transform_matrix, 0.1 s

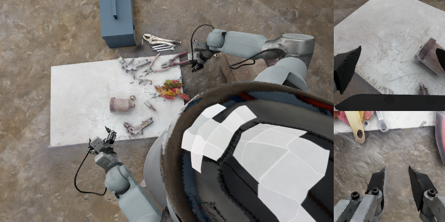R 304 -412 69, 13 28 -95, 68 -72 -12, 28. L 412 214 262, 80 -13 -59, -15 -99 2, 92. Camera 126 29 1219, 11 -12 -99, -75 -66 0
right matrix: 0.722 0.679 0.129 0.304 0.630 -0.724 0.281 -0.412 0.284 -0.122 -0.951 0.069; gripper: 0.028
left matrix: 0.586 -0.148 0.797 0.412 -0.075 -0.989 -0.128 0.214 0.807 0.015 -0.590 0.262; gripper: 0.092

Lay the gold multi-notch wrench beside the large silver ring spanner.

right matrix: 0.672 0.733 0.107 0.302 0.680 -0.668 0.303 -0.388 0.294 -0.131 -0.947 0.070; gripper: 0.029
